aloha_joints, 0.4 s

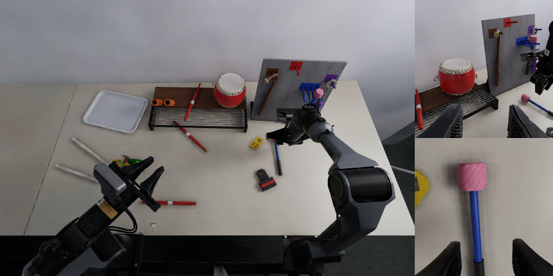R joints 6 108 -72 -1 54 6, 373 -273 85, 11 -1 -99, 2 -100 2, 38. L joints -42 29 -24 19 7 -20, 185 148 327, 77 -63 -11, -63 -77 -2, 31. Camera 0 0 850, 45 3 -89, 2 -100 -2
[-0.738, 0.504, -0.419, 0.339, 0.116, -0.341, 0.32, 0.109, 1.882, -1.263, -0.026, 0.935, 0.106, 0.40]

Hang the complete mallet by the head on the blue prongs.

[-0.738, 0.504, -0.419, 0.339, 0.116, -0.341, 0.33, 0.123, 1.905, -1.252, -0.002, 0.967, 0.092, 0.38]
